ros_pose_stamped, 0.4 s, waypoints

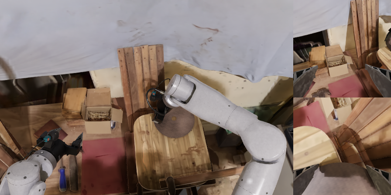R 490 -31 12, 13 32 -94, 93 -38 0, 82. L 357 293 151, 78 -24 -57, -28 -96 2, 83. Camera 23 35 974, 49 -2 -87, -6 -100 -1
right_pose: {position: {x: 0.4902, y: -0.0306, z: 0.0121}, orientation: {x: -0.817, y: -0.549, z: -0.145, w: 0.100}}
right_gripper: {position: 0.0820}
left_pose: {position: {x: 0.3573, y: 0.2933, z: 0.1510}, orientation: {x: 0.878, y: -0.123, z: 0.457, w: 0.073}}
left_gripper: {position: 0.0826}

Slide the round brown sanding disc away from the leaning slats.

right_pose: {position: {x: 0.4789, y: -0.0598, z: 0.0118}, orientation: {x: -0.818, y: -0.548, z: -0.144, w: 0.100}}
